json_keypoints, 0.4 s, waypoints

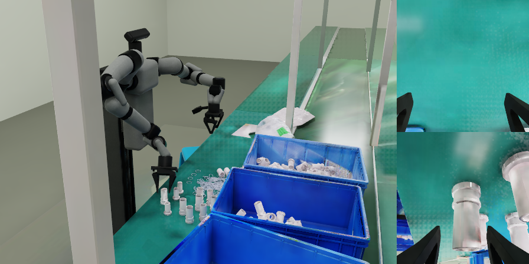R 269 -361 56, 14 -52 -84, 96 27 -1, 44. L 309 176 140, 1 -1 -100, -1 100 -1, 89. Camera 894 -1727 848, -31 89 -34, 94 33 0
{"right": {"points": [251.8, -298.6, 157.0, 238.2, -370.2, 56.6, 299.3, -352.8, 56.0]}, "left": {"points": [308.0, 176.4, 260.3, 308.4, 230.0, 139.9, 309.7, 121.1, 140.7]}}

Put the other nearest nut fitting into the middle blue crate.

{"right": {"points": [252.6, -298.7, 157.1, 254.0, -366.2, 56.5, 286.2, -357.0, 56.4]}}
